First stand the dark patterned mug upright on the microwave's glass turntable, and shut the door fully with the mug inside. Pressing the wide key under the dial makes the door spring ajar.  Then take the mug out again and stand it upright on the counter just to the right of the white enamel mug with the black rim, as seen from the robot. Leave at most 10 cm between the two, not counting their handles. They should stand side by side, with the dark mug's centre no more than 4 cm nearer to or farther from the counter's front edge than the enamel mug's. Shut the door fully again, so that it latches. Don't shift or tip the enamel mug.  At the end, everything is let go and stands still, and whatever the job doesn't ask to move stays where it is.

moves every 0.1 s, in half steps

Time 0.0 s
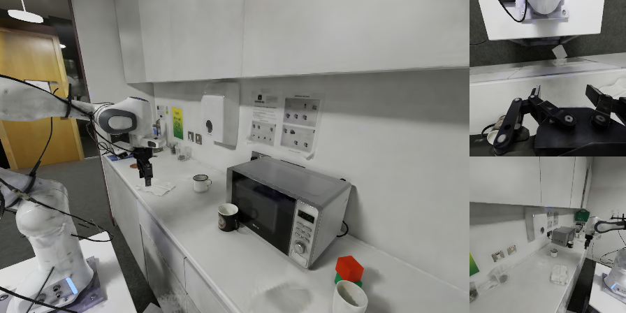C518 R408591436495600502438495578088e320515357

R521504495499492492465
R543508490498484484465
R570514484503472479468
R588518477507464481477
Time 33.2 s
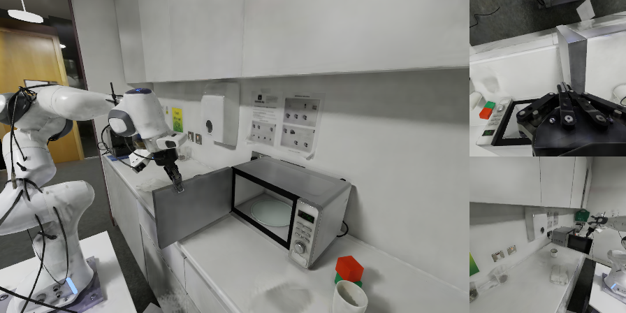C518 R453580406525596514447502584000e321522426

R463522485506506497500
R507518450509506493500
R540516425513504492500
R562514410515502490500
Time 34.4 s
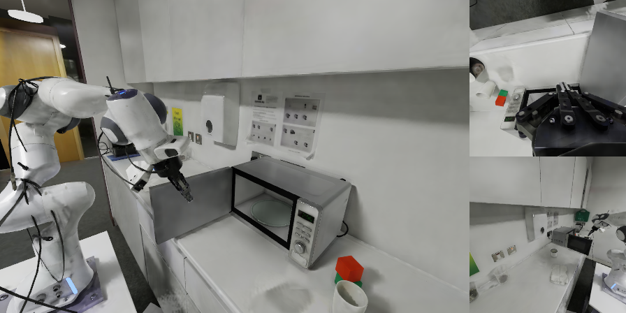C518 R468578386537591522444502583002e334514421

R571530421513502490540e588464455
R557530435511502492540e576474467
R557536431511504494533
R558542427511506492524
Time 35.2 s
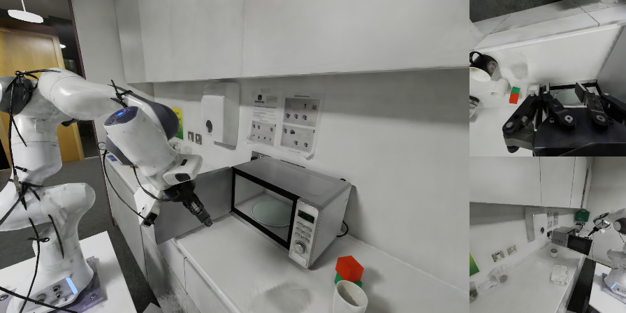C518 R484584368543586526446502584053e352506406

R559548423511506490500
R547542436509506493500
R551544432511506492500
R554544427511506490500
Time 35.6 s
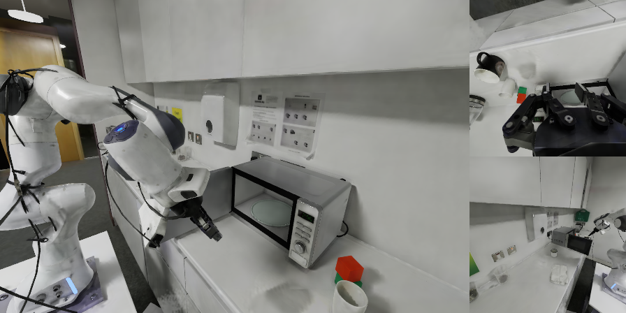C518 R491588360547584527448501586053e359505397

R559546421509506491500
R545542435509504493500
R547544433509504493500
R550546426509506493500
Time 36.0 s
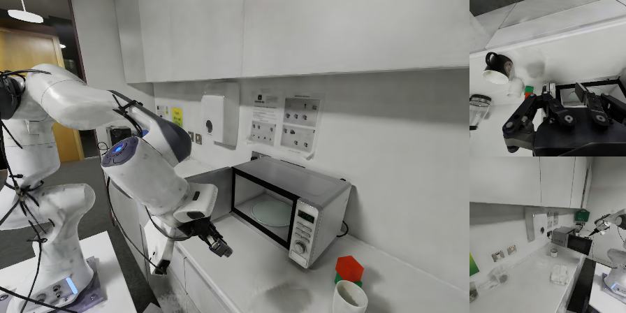C518 R498592352551581529450500587053e366504386

R555548419507506491500
R543542433505504493500
R544544431505504493500
R546544427505504493500
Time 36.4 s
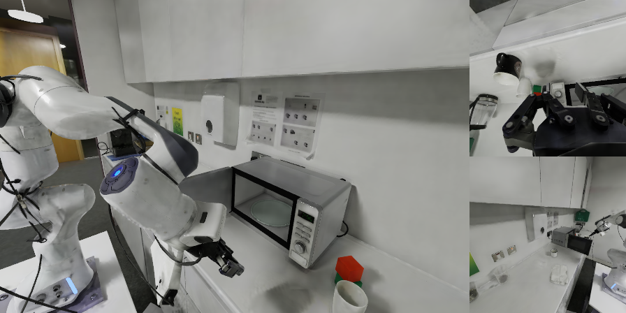C518 R506596343554579529452500588053e372506376

R553546420505504491500
R539540434505502493500
R542542429505502493500e532534402
R546544425505504493500e532540398
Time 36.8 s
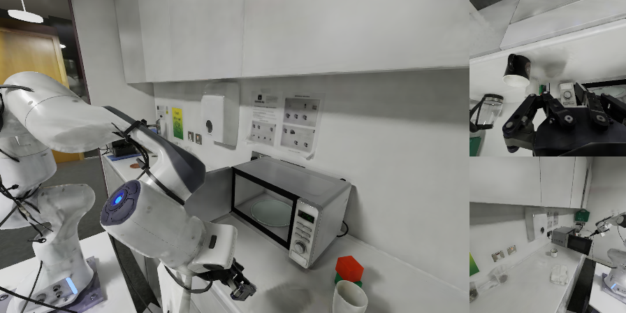C518 R512601335557577529453501589053e377510365

R553544418507506491500
R543536435509506493500
R545536435509506491500
R549536432509506491500
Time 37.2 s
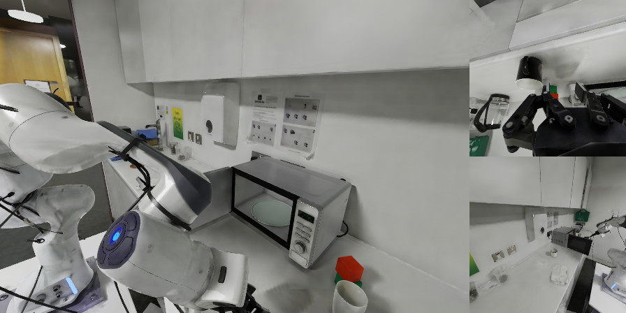C518 R518605327560574530455500589053e381514355

R552536428507506491500
R544532439505504493500
R540534444505504493500
R535530450505504493500
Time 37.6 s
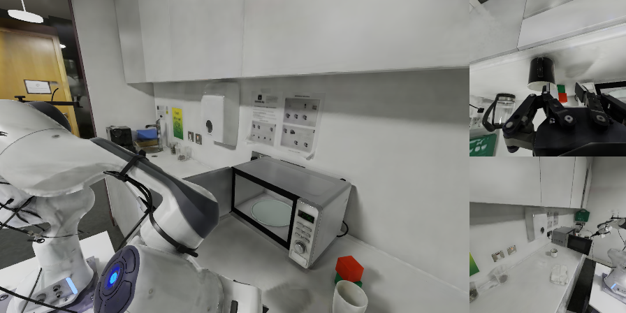C518 R525609318563571530457499590053e385521345

R532526457503504493500
R529522461501502494500
R523520466e511534462
R520516471499502496500e507530467
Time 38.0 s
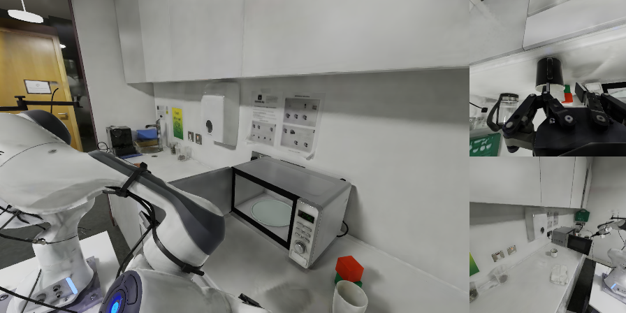C518 R529612313565570530458500591053e388526341

R516514473
R513510476503504495500
R511508476503504495500
R511508476503504495500
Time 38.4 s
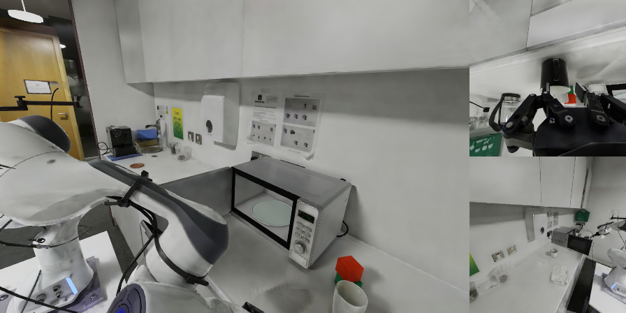C518 R532613311566569530459500591053e390529338

R507506481
R504504487
R501502492
R499500494
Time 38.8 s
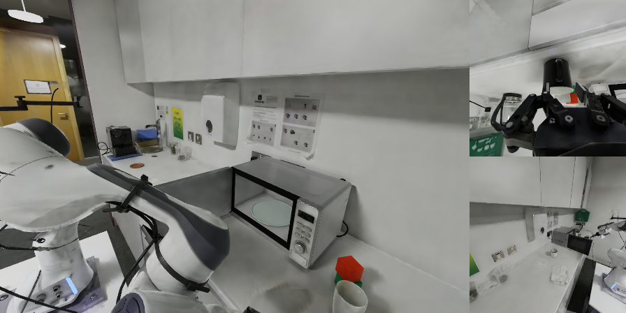C518 R533614309566568530459500591053e390530337

R497500494
R497500494
R497502494
R495502495
R495502495
R495500495
R495500495
R495500495
R495500495
R495500495
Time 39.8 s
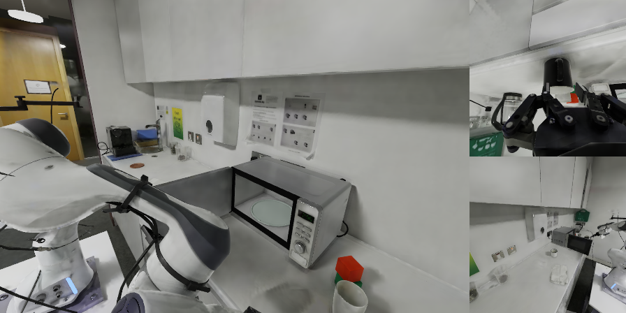C518 R533614309567568530459500591053e390530337

R495502495
R495502497
R496504501
R498502502
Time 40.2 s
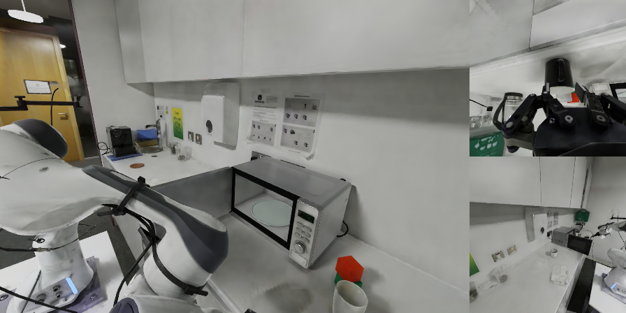C518 R532614308567568530460500592053e390531336

R499502504
R498502502
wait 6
R507524507
R518546512500504502500
R529564516
R537574521500506502500
R541562520
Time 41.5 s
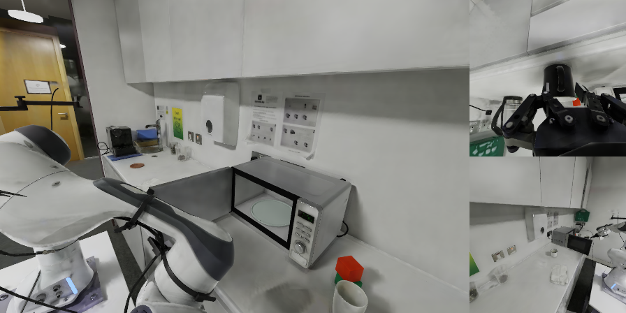C518 R535622311568568529461499592053e393534334

R542546514
R544528508
R543518506
R534510499
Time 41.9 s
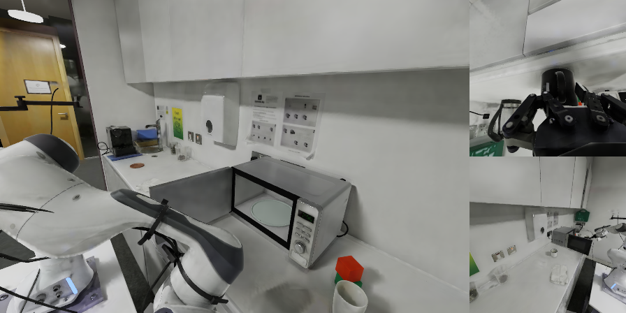C518 R540627314568568529462499592053e397538334

R526506496
R517502493500502500460
R511502494500502500460
R510502497500502500460
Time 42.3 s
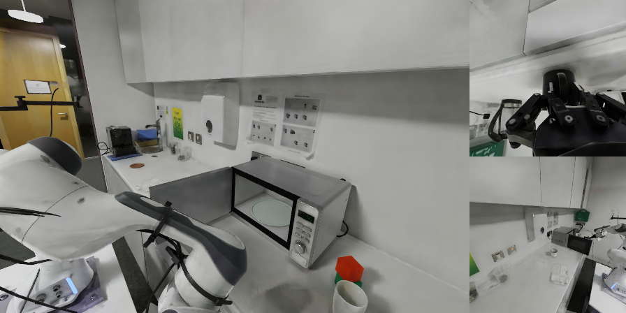C518 R541628314568568529462499592037e398540334

R508502499500502500460
R508500499500502500468
R508498499500502500478
R508498499500500500487
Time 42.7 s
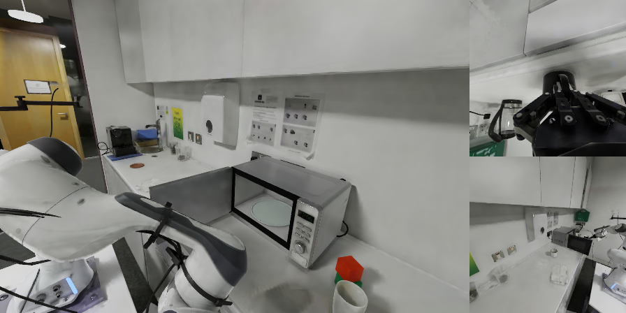C518 R541628313568568528462499593013e398540334

R508498499500500500488
R508498499500500500488
R508498499500500500488
R508498499
R508498499
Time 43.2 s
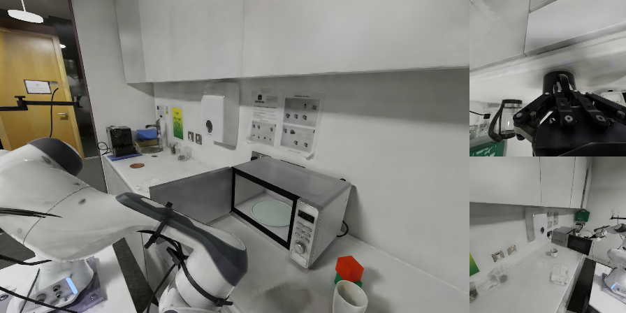C518 R542628313568568528462500593013e399540334

R506498499
hold
R497472507
R492446513
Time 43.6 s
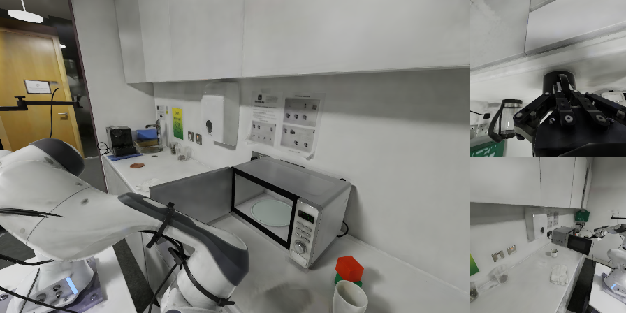C518 R543628313568568528462500593013e399540335

R484418527
R474392540
R457396563500492502490e442422531
R437414580501488504490e432418530
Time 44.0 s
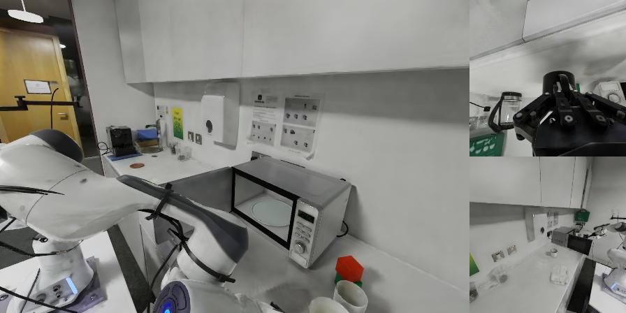C518 R544616318569566529462500592013e396535337

R423440582501486506490
R413468583499482506490
R409482586499482506490
R408488592497480507490
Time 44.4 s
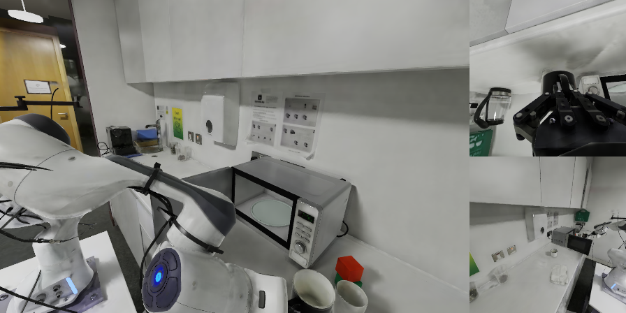C518 R537610328567566534455499589013e390528339

R409488596497478505490
R409486598497478505490
R409486598496478503490
R407488596496478503490e437446538
